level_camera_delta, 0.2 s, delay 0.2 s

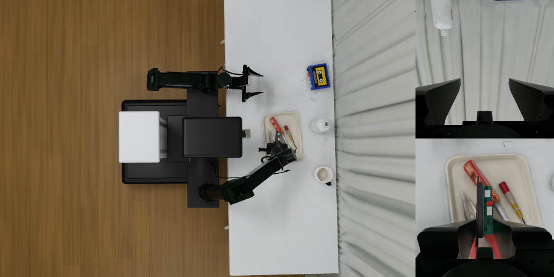R 355 1933 26, 17 86 49, 98 -16 -6, 22. L 254 1791 289, 100 5 -4, 4 3 100, 72. Camera 2009, 1 100 2, 100 -1 0

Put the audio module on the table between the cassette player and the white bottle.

R518483504519518497485 L539504456482499516478
